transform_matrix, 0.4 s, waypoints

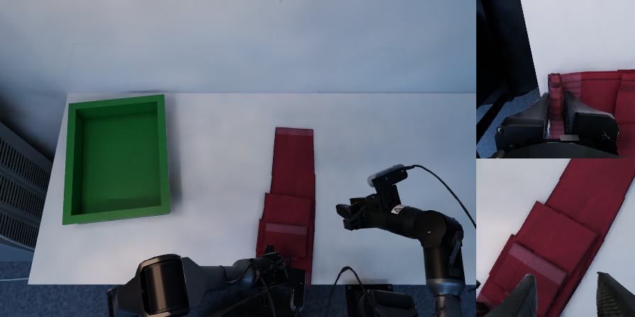R 211 -208 229, 38 45 -81, 41 -87 -29, 34. L 74 -31 20, 0 0 -100, 99 -16 0, 12. Camera 7 42 1063, 36 -1 -93, -2 -100 0
right matrix: 0.826 0.412 0.385 0.211 0.222 -0.865 0.450 -0.208 0.518 -0.286 -0.806 0.229; gripper: 0.034
left matrix: 0.156 0.988 0.002 0.074 0.988 -0.156 0.001 -0.031 0.001 0.002 -1.000 0.020; gripper: 0.012

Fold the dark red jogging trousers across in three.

right matrix: 0.884 0.305 0.353 0.213 0.124 -0.883 0.454 -0.203 0.450 -0.357 -0.818 0.222
left matrix: 0.149 0.988 0.049 0.072 0.988 -0.151 0.018 -0.031 0.025 0.045 -0.999 0.021; gripper: 0.000
